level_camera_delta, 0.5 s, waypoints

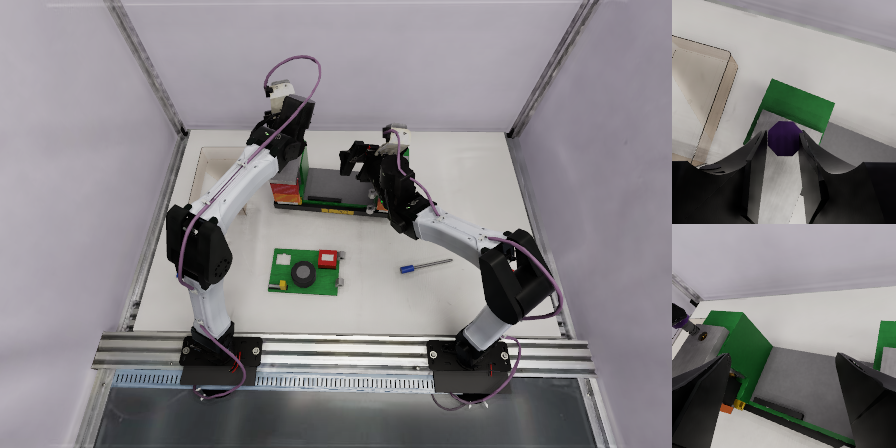R 56 712 611, -30 9 95, 90 37 25, 89. L -135 707 667, -24 49 84, 96 0 28, 26. Camera 956, 0 87 50, 100 1 0

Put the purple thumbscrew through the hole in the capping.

R500500500500500500501 L500506500499501500474
